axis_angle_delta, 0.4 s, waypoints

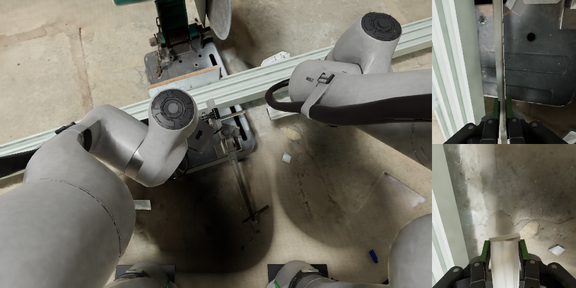R 523 -273 133, 10 0 -99, -96 -27 -10, 42. L 424 130 129, 25 15 -96, -90 -33 -28, 12. Camera 157 12 828, 32 0 -95, 0 -100 0

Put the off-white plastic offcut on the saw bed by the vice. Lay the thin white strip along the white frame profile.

right position: 0.7 0.3 -0.4; rotation: -0.17 -0.89 -0.42 0.5; gripper: 0.2
left position: 2.4 -1.2 -3.1; rotation: -0.98 -0.13 -0.13 2.9; gripper: 0.0
